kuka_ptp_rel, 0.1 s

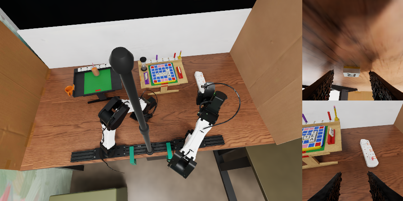R joints -41 37 37 -29 -31 -15, 245 -341 250, 90 -11 -42, -11 -99 1, 37. L joints -49 111 62 -50 -28 67, 248 93 15, 26 43 -86, -88 48 -2, 49. Camera -194 -10 1011, 48 -3 -88, -10 -99 -2

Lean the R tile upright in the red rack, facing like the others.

R: GRIP(37.4)
L: GRIP(49.5)
